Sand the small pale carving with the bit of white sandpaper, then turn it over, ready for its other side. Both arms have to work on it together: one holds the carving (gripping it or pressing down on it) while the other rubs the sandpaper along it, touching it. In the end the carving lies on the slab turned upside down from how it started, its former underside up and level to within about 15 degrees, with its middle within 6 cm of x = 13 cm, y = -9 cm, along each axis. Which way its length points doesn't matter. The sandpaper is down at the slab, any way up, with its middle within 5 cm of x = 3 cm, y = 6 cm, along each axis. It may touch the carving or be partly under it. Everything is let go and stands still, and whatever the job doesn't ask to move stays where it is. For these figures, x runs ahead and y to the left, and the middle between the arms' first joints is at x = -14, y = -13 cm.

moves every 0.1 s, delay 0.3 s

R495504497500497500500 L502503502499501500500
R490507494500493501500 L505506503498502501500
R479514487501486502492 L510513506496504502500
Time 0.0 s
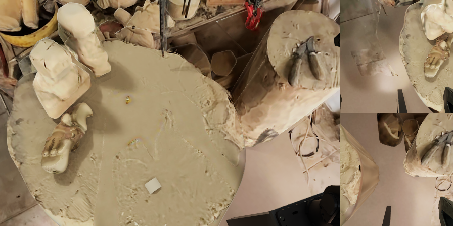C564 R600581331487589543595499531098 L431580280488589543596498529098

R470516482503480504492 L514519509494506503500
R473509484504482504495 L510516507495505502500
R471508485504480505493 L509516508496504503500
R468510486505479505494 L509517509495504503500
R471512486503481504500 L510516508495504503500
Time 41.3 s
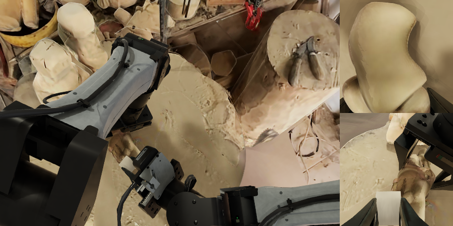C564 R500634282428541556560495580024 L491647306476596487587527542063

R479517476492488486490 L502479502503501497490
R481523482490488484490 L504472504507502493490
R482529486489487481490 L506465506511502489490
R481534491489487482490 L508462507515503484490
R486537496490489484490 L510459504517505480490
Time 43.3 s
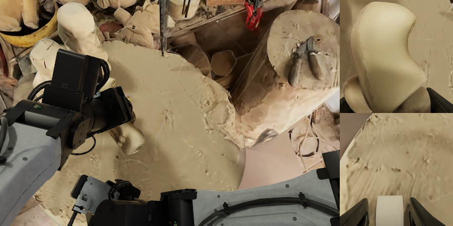C564 R482652267434571525534499594041 L491630312535580549584450521063

R520466500496499500511 L525438498529519477490
R521462500496499501507 L524441498525518481490
R522452502493499506510 L523442496524518482490
R523448504489498510510 L522442494523517482490
R529448506487498510506 L520444491523517482490
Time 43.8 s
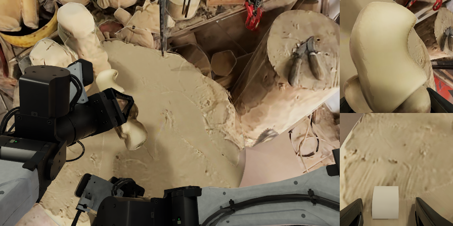C564 R486651268437574522533499594052 L493624313555557561572430501063

R528447508485497512511 L519444489523518482490
R526447506483497513510 L519442489525518483490
R527451505483496512505 L518442488525518484490
R526453507482496512511 L518444487524518484490
R526453508481495512511 L517446486523518485490
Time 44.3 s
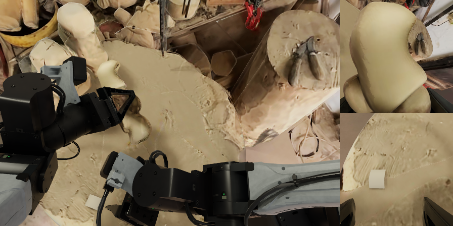C564 R496637272432573512531513594069 L494617314567536565559421484063

R524456508482495512506 L516451485522518486490
R523456509481494512510 L515455484520518488490
R522457509481493512510 L514457483520517489490
R521459509482493511506 L513459483519516491490
R518458512482493512500 L513463483517514493490
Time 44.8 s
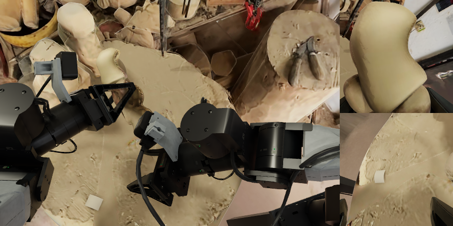C564 R506624280424565497527535590084 L496608314576512564543417464063

R514454514483493513500 L512467484514513495490
R511450516484493514500 L511470484513512497490
R506450519485492515500 L510476485510511499490
R503455521484492514500 L509480486508510500490
R501465518485492512500 L509484487507509501490
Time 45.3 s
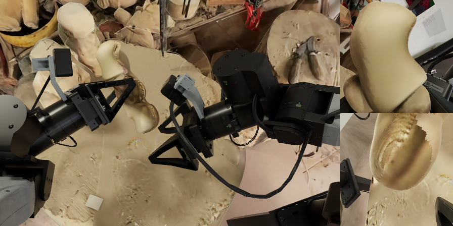C564 R514615291419556482522558579092 L497601313580495560531418452063

R491474509488492510500 L509486488506509501490
R481478500490493509500 L509487488505508502490
R482480496493494508500 L509488489505508502490
R481482492497496507500 L508488490505507502490
R481482488500497507500 L506488492505506501490
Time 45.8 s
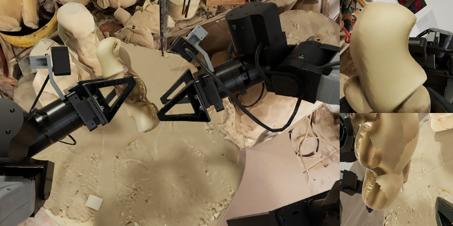C564 R514606303414542470513573567092 L497599312581492558528419448063

R479483487502497507500 L505488494505504501490
R481484490502498507500 L503489497504502501490
R483485494502500506500 L502491499503501501490
R485484496503501506500 L500495501
R488484496503501505500 L500501502
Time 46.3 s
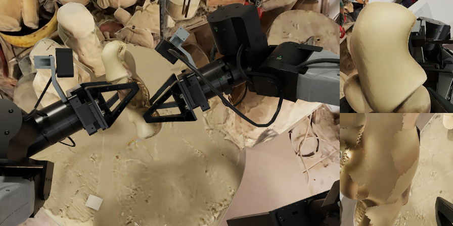C564 R508608300415538464509578562092 L499598309585491552526421445063

R488485496504501505500 L500505502
R488487497503501504500 L500505502
R487488496503500504500 L499504502
R489487497503500504500 L499503501
R491484498504501505500 L500502501
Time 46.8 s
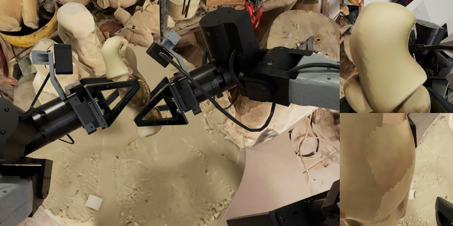C564 R505608299415537464508578562092 L499595309585490551526423442063

R493482499504501505500
R493482499504501505500
R494482498503500505500
R494482498503500505500
R495483498503500505500
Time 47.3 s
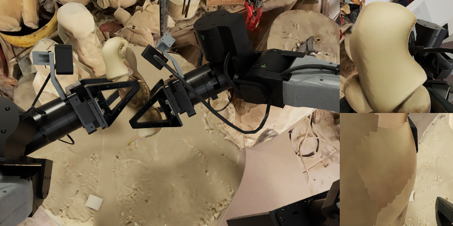C564 R503609299415538464508578562092 L499596309585491551526422443063

R497487499503500504500
R500490499502501503500
R501491499
R502492499
R502496498
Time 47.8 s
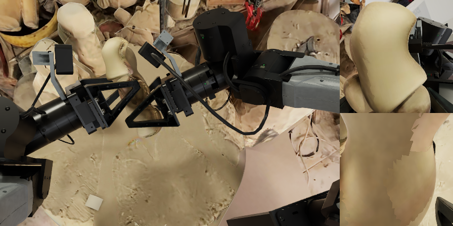C564 R501607299414536464506577563092 L499596309585491551526422443063

R501501499
R501504499
R501505499
R501505499
R501505499
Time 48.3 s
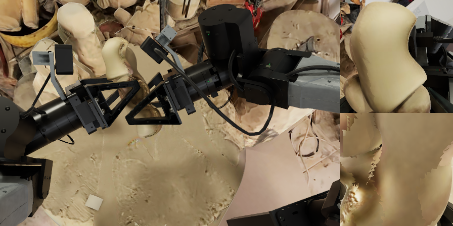C564 R501604299413534466504576565092 L499596309585491551526422443063

R501505499
R501505499
R501504499
R501503500
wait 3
R500501500500500499460
R500501500500500499460
R500501501500500499460
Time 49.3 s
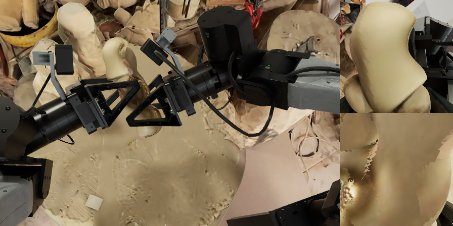C564 R501605298413535465505577564092 L499596309585491551526422443063

R500498498500498501460 L499502501
R500498498499498501460
R500498498499498501460
R500498498
R500498498
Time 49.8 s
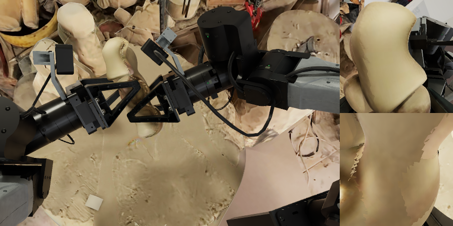C564 R501605299413536467507576564058 L499595309586491551525422442063

R500498498
R499498498
R500498498
R500498498
R500498498
R499497498
R499497498
R499497498
R499497497
R499497498
R499497498
R499497497 L500500500500500500524
R500497498 L500500499500500500524
R499497498 L500500499500500500521
R498500506503504499490 L501500498
R498502510504505499490 L502500497
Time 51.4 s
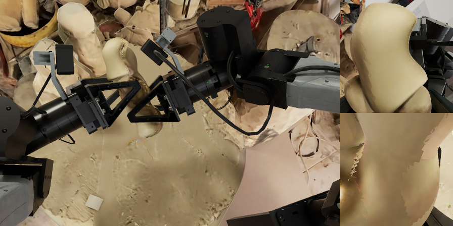C564 R502605298413535464505578563058 L499596310585491552526422443075

R498502510504505499490 L502501497
R500501510504505499490 L496501494
R503501510503505499490 L491502491
R508499510503504499490 L479503483499501499506
R513498510502503499490 L469503476500502499506
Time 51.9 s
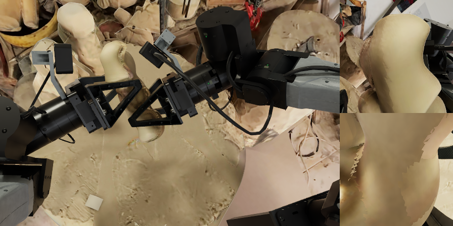C564 R502604296414533461502578562058 L499596310585490552527423443086

R513497508503502499490 L476500478
R514501507504502496490 L482495478502504500500
R514505503505502493490 L487493477502505500500
R511515499507502487490 L491493479502505500500
R509524498509503482490 L493493484501503500500
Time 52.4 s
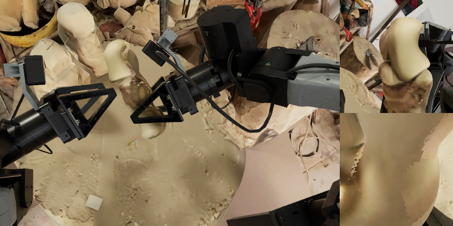C564 R503606298414536463506578562058 L488599307583491555528421445091

R508531497511503477490 L499493488501504500500
R508539493510502474490 L501493489500503500500
R511547494509502471490 L500495492
R514553497508503469490 L500496493
R517553499508503468490 L499499494
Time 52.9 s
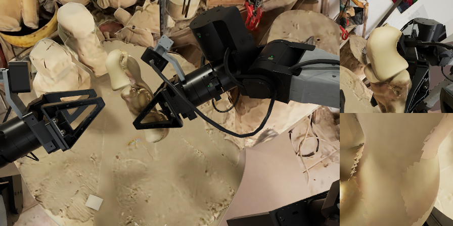C564 R505611298421552468519571568058 L485597302585490552526422443091

R518549499509503468490 L499500495
R519544499509502469490 L499500495
R521543499509502469490 L500500495
R524542500509502469490 L500500496
R526542500509502468490 L500500497
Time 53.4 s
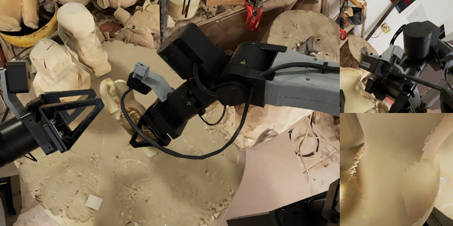C564 R506624295442577475540554574058 L485596301585489552526423442091

R527540500508501468490 L500500499
R528539501508501468490
R528539501507502472490
R528540501505502476490
R526536501504503482490
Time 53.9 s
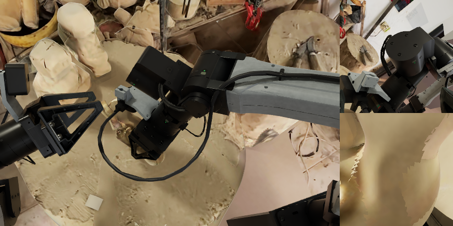C564 R508636293469594483553532579058 L485596300585490551525422442091

R521532502502503487490
R518525502502502490490
R518522501501502492490
R518520500500502492490
R519518499500502491490
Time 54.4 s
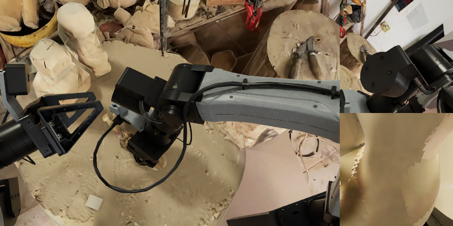C564 R510646293485598487557519580058 L485596300585490551525422443091

R518515499500502491525
R518515499500502491525
R518515499500502491522
R519515499500502491500
R518515498499501491500
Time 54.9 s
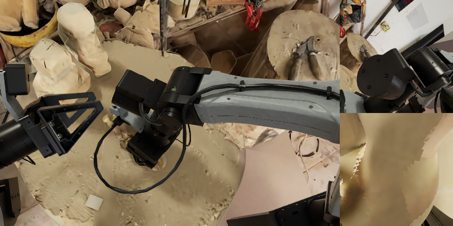C564 R510647294484598488557519580070 L485596300585490551525422443091

R515512498499501493500
R511500499499501495500
R508487500
R504475501
R501467503
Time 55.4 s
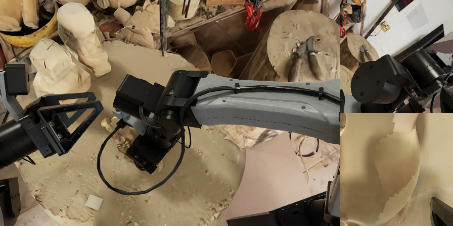C564 R513651294490599489559515579082 L485596300585490551525422443091

R498463504501500503500
R498463504501500504500
R499465503501500504500
R498467503502500505500
R496467504502500505500
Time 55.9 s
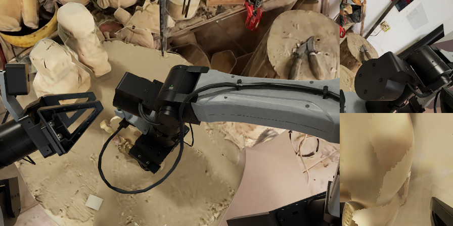C564 R515648293495599487560513579082 L485596300585490551525422443091

R496467505502500506500
R495467505502500506500
R496468505502500506500
R497467505502500506500
R496469505502500506500
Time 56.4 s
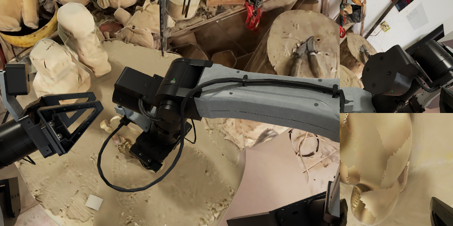C564 R516644293496599487560513579082 L485596300585490551525422443091

R496472505502500506500
R496474505502500506500
R496476505502500506500
R496476505502500506500
R496479505502500506500
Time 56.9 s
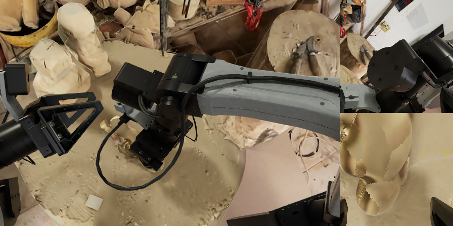C564 R516641293497599487560513579082 L485596300585490551525422443091

R497486503502500504500
R499496501
R500503500
R500504499
R500504499
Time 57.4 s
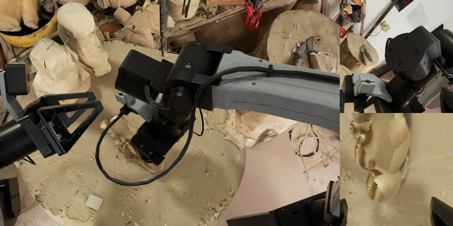C564 R515634294491599489560514579082 L485596300585490551525422443091

R500504500
R500504500
R500504500
R500504500
R500504499
R500504499
R500504499
R500504500
R500504500
R500503500
R500503500
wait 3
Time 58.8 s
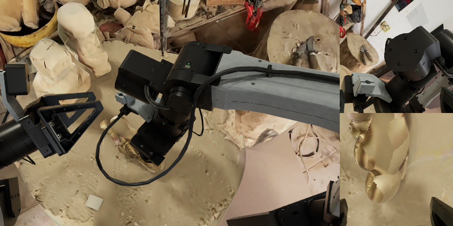C564 R515635294491599489560514579082 L485596300585490551525422443091

hold
hold
hold
hold
hold
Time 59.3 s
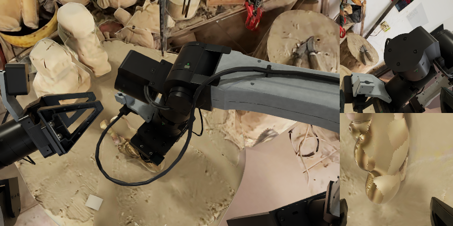C564 R515635294491599489560514579082 L485596300585490551525422443091

done
